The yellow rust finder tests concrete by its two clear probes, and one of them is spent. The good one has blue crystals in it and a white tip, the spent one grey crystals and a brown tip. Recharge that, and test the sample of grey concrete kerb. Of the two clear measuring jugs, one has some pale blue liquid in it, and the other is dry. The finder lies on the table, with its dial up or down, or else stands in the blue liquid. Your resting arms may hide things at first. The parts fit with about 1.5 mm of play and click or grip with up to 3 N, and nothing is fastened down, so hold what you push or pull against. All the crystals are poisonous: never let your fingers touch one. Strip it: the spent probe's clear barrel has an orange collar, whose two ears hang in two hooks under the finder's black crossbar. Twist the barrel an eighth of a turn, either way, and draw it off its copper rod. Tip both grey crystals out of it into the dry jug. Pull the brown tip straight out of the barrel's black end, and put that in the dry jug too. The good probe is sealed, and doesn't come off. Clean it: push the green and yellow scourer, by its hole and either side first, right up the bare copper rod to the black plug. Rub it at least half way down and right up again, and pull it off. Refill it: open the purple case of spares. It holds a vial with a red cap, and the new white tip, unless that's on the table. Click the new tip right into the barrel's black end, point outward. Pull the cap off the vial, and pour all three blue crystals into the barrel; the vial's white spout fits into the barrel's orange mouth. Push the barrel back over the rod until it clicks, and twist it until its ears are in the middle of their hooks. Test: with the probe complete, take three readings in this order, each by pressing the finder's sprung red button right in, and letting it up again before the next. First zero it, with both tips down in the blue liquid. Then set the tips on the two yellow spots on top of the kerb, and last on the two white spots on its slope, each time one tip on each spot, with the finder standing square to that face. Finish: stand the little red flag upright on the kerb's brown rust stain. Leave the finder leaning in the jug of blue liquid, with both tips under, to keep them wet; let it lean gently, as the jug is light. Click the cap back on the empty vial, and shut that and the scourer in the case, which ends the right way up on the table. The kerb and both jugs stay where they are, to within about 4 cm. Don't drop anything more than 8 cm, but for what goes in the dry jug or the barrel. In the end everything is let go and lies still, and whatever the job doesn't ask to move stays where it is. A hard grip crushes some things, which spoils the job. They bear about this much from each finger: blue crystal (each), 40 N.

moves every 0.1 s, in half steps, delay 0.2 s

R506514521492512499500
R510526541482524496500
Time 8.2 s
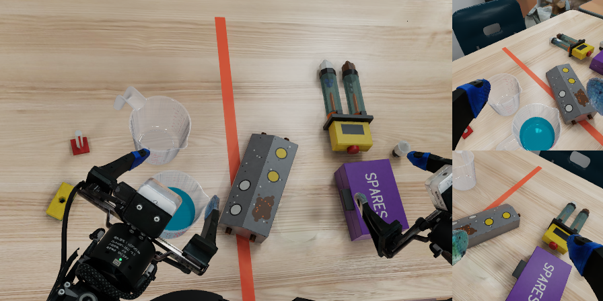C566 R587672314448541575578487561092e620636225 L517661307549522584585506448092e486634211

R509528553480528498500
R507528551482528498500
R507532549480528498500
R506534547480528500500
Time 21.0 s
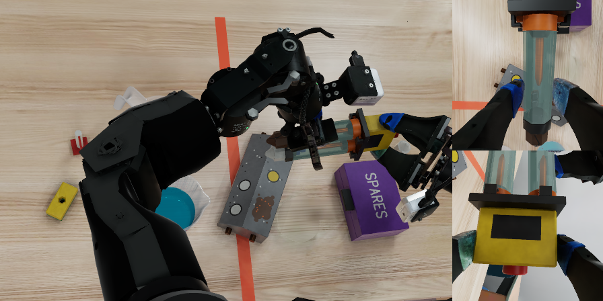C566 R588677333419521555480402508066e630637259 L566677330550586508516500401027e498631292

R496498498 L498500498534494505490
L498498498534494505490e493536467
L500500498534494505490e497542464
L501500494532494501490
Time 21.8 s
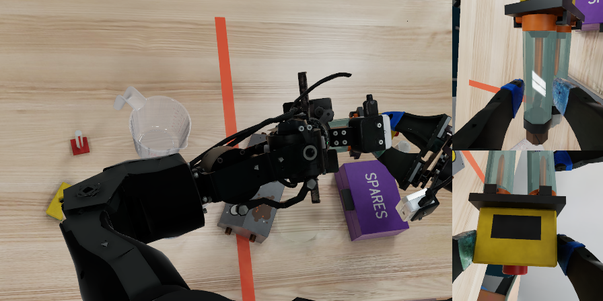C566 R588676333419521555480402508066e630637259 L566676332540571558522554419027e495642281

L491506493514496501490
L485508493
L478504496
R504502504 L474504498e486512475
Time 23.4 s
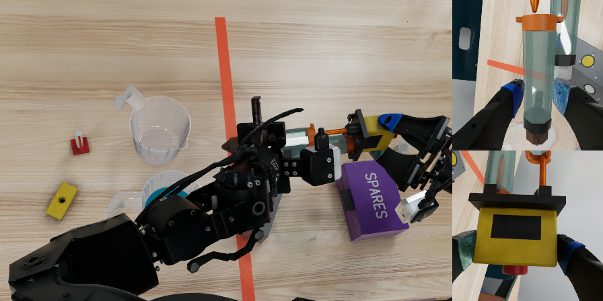C566 R587676333418521554480402508066e630637259 L550680328538566565523561424027e484645266

L492494503
L498492504
L498492504
L498492504
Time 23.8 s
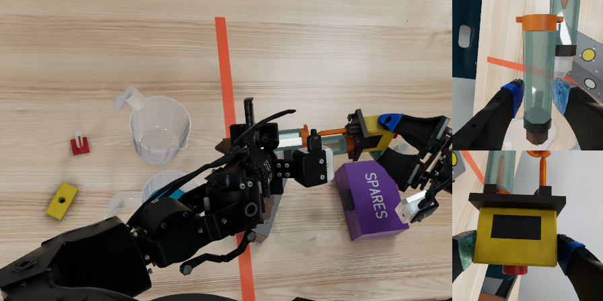C566 R587676333418521554480402508066e630637259 L548680328538566565523561424027e483644266

L498494504
L500496504
L500496502
hold
hold
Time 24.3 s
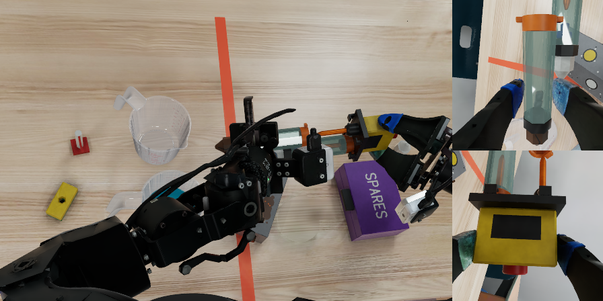C566 R587676333418521554480402508066e630637259 L548680328538566565523562425027e482644266

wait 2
R500508504491506505490 L471500513502504502490
R501516508483514508490 L445500525503510506490
R499516510481516510490 L429498533505510509490
R499516508481514510490 L428494535505510509490
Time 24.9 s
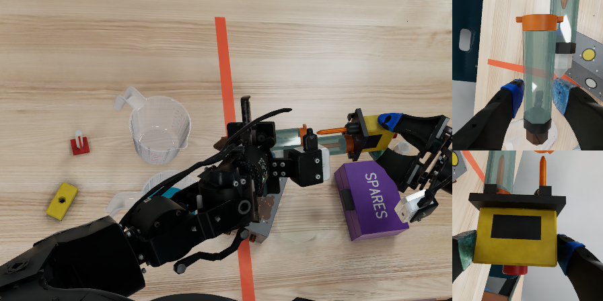C566 R587678334421522557483402514066e629638259 L544680329540566564519562424027e479641265

R497516506481514510490 L427494531503510508490
R497516506481514510490 L429492531503510508490
R497514506481514510490 L427492531503510508490
R495512506481514512490 L425492529505510509490
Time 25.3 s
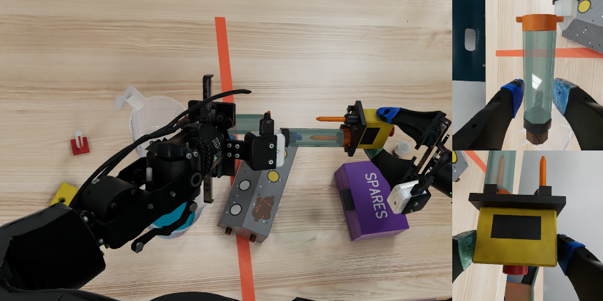C566 R588681336426525562491404528066e628639259 L531679335543566561510564424027e472634264

R495510506483514510490 L425492529505510509490
R495510506483514510490 L425498527503510508490
R495510506481514512490 L423502527503510510490
R495510506481514512490 L426508523503510510490
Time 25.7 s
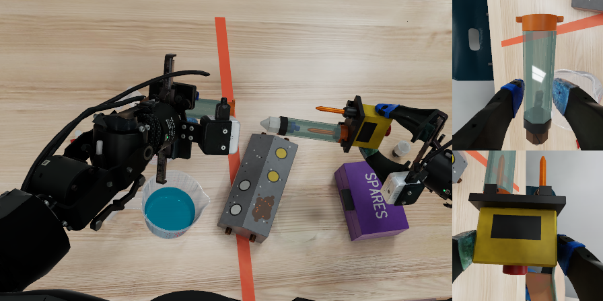C566 R588683339432529567502409541066e627640258 L519677339547566559500567425027e468629264

R495510506483514512490 L430520520501510508490
R495508506483514512490 L430532518501510508490
R493508505483512510490 L432536516501508508490
R493508505483512510490 L444546517501508508490
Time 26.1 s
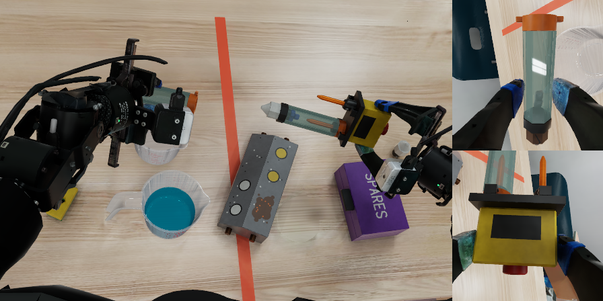C566 R589685341438533571514416552066e626641258 L505681343548568556489567427027e467626265

R493508505481514512490 L457556514501508506490
R495506506483514512490 L463560511502506504490
R495508508481516514490 L475536508
R495512512476520516490 L491512505
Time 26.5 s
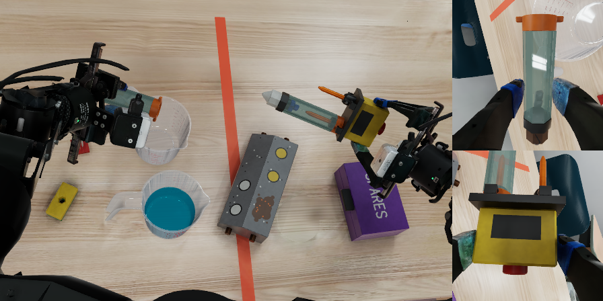C566 R589687343444540573527426561066e624643257 L494692345548569554482568429027e469627269

R493512511474520518490 L504498504
R493508513474520518490 L506498503
R494506518476522518490 L506500503
R492508517478522518490 L506500503
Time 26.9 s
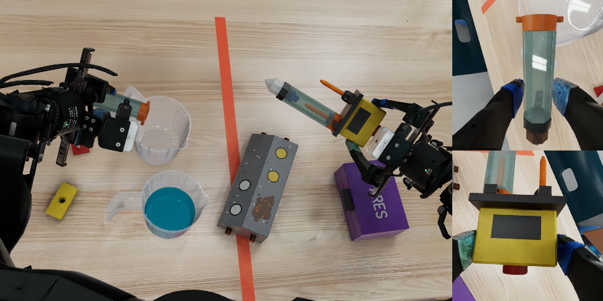C566 R590691345451548573543441568066e621645258 L493692345547570554482567428027e470628270

R492512517478520518490 L504500502
R496516518476522518490
R499518516474522516490 Le504510496
R495520516476522518490 Le504510496
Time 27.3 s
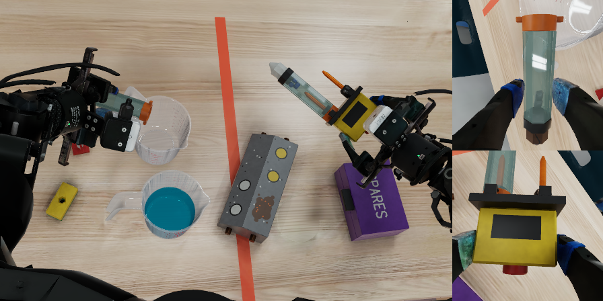C566 R589695348457556571560459568066e617648260 L494692346548569554482568429027e470629270

R495522516476522518490
R497528514476524516490 L499506494
R497530514476524516490 L498504496
R497534514476524518490e483498533 L498504496
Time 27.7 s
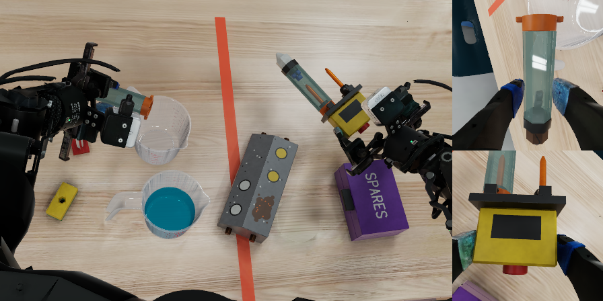C566 R590701350464565566577481561066e611650265 L494691347548568555482569430027e471629270

R499534514478520516490e487494535
R497532510483514510490
R495528506485514509490
R496518504491510507490
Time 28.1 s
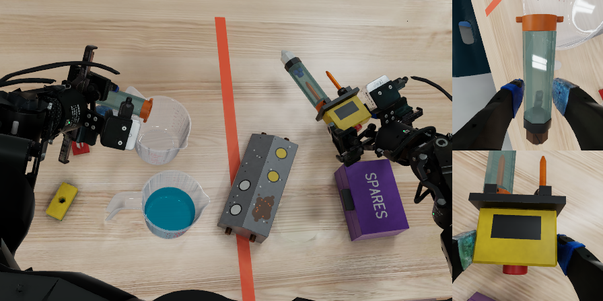C566 R590707352466571562585496552066e608650270 L494692346548569555482569430027e471629270

R497510506
R497510506
R496510504
R494512503
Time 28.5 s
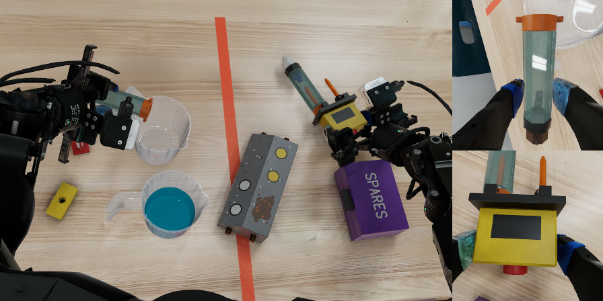C566 R590711352467573560588501547066e606650272 L493692346548569555482569430027e471629270

R492512503
R492510503
R494504503
R496500502
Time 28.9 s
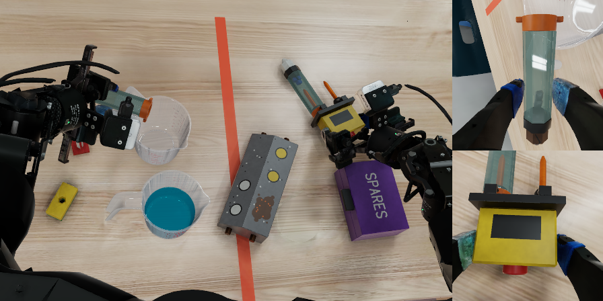C566 R590714353467573560588501547066e605649274 L493692346548569555482569430027e471629270

R496498502
R494498501
R494498501
R494500501
R496500502
hold
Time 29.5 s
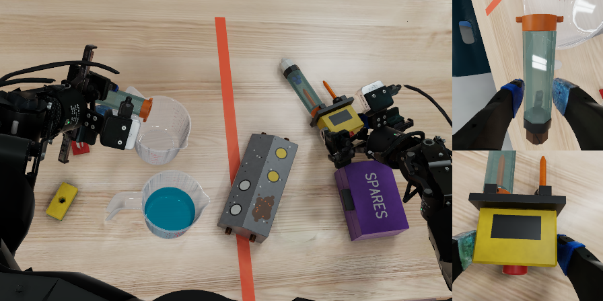C566 R590714353467572561588501547066e605649275 L493692346548569555482569430027e471629270

hold
hold
R498498500500498500524 L506494501507504515490
R498498500500498500524 L510488501515508528490
